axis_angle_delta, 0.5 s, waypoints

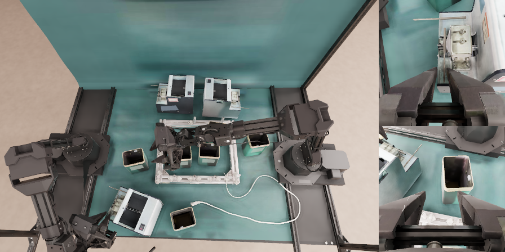R -53 139 206, -16 79 -59, 98 22 2, 42. L -255 304 96, 75 -22 -63, -30 -95 -1, 11. Camera -315 4 979, 45 1 -89, 4 -100 1

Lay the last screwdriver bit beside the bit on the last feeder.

right position: 0.4 -4.0 -0.5; rotation: -0.93 -0.04 -0.37 1.6
left position: -0.1 0.0 3.5; rotation: -0.22 0.97 -0.04 4.6; gripper: 1.1
